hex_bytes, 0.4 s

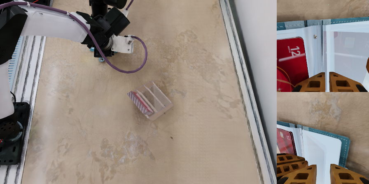R -110 722 552, -1 84 54, -5 54 -84, 14. L -135 735 607, -4 96 -28, -6 -28 -96, 0. Camera 753, 1 90 44, 100 -1 0

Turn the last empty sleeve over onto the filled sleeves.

80D7DB7FF8088047FFDBF7F581979B80C7EE80DFFF
